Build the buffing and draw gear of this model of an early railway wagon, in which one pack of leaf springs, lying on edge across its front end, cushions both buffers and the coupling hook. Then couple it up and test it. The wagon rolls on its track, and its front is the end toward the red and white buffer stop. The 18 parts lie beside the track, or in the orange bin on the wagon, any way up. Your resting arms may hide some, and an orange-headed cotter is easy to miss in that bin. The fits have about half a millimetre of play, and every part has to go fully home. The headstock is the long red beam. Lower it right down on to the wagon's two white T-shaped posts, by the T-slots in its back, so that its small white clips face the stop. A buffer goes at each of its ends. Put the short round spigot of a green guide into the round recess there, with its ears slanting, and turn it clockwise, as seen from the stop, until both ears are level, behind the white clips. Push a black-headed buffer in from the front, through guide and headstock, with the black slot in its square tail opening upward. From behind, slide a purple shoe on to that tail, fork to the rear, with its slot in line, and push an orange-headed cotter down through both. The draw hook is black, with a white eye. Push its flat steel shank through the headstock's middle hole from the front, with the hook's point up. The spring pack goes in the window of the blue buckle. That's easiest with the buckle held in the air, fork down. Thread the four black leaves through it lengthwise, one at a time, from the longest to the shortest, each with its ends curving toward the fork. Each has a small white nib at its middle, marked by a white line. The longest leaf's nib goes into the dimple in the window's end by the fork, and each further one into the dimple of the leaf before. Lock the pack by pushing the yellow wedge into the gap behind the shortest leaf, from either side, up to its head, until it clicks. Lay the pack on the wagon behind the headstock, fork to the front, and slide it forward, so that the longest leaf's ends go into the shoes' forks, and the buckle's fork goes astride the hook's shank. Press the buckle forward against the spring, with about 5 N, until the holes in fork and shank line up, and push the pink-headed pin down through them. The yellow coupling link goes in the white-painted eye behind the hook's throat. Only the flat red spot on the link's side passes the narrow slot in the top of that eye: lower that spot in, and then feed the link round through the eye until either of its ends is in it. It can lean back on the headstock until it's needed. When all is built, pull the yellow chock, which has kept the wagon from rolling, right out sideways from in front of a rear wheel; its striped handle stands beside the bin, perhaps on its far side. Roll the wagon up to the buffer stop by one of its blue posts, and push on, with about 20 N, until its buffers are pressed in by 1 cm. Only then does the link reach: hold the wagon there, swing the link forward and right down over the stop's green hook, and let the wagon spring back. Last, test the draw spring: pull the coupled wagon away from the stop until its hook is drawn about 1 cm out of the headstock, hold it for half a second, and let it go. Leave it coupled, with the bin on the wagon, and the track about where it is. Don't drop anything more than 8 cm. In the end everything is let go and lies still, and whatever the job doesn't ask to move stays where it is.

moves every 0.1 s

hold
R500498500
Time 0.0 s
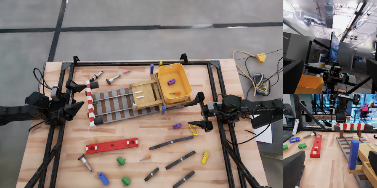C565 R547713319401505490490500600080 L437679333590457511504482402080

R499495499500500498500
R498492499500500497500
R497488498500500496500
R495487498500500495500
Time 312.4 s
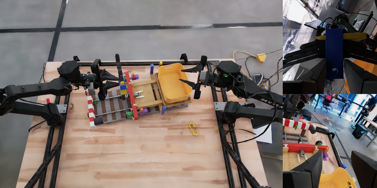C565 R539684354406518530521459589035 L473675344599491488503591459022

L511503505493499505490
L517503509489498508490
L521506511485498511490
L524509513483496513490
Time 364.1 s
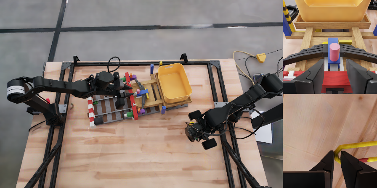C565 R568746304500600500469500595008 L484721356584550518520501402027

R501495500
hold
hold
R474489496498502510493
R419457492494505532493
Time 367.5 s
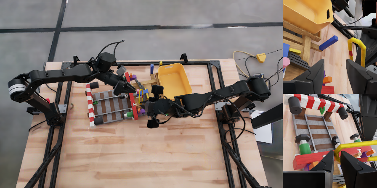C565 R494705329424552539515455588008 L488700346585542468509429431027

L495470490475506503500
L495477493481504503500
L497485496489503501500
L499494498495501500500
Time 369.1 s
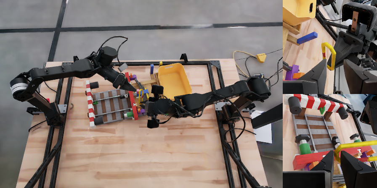C565 R494705329424552539515455588008 L489693342582536455508416447021

L505503496501499500500
L504502497
L504502497
L503501497
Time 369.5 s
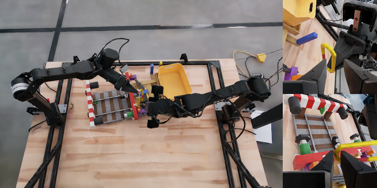C565 R494705329424552539515455588008 L491694341582537456509416446021

L503501498
L503501499
L504502498
L504502498
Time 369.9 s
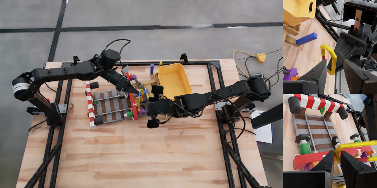C565 R494705329424552539515455588008 L492695340582537456509416446021

L504502498
L504502498
L504502498
L502501499
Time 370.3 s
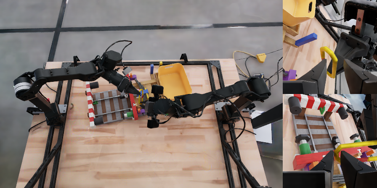C565 R494705329424552539515455588008 L494696340582537456509416446021

L502501499
L503501498
L503501499
hold
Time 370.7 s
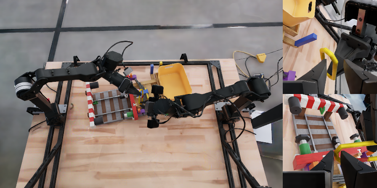C565 R494705329424552539515455588008 L495696339582537456509416446021

hold
hold
hold
L500500500501500500480
L500500500501500500480
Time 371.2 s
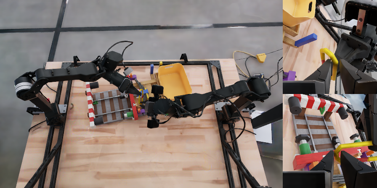C565 R494705329424552539515455588008 L495696339582537457509416446008

L500500500500500500491
hold
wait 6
R500500500500500500514
R500501500500500500513
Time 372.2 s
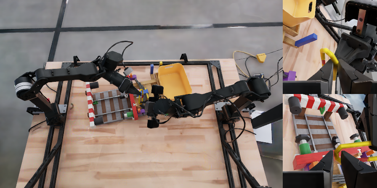C565 R494705329424552539515455588013 L495696339582537457509417446006

R500501500500500500510
hold
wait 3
R506496497
R511492494
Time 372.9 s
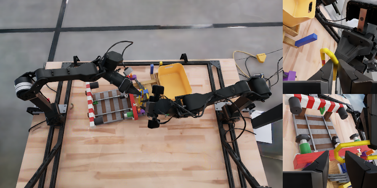C565 R496704329424552539515455588019 L495696339582537457509417446006

R512492494
R507496496
R506497498
R506497497
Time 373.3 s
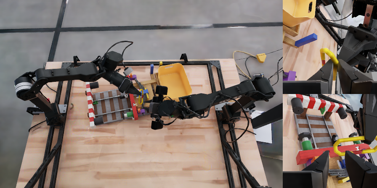C565 R499702327424552539515455588019 L495696339582537457509417446006

R506496498
R505497498
R504497498
R504498498
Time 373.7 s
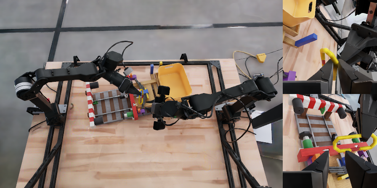C565 R501701326424552539515455588019 L495696339582537457509417446006

R504498498
R504498498
R503498499
hold
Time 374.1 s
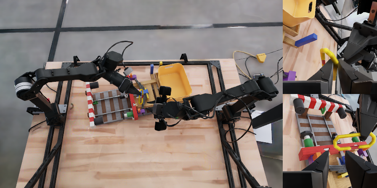C565 R502700325424552539514455588019 L495696339582537457509417446006

hold
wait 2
L498504503497498504496
L491514512489492513496
L482525522480485522496
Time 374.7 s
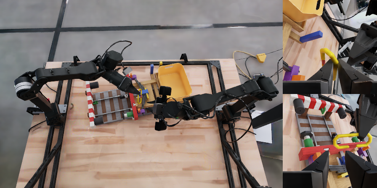C565 R502700325424552539515455588019 L492699342580542458522414455006

L476530525475481527496
L476527522476482525496
L482518514484487517496
L492508506493494508496
